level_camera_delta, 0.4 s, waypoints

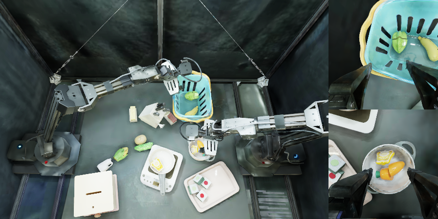R 182 902 283, -28 96 2, 8 1 100, 60. L 87 835 567, 52 78 34, 26 23 -94, 59. Camera 1002, 2 89 45, 100 -2 0

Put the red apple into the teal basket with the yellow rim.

R500500500500500500500 L424456510498492502501
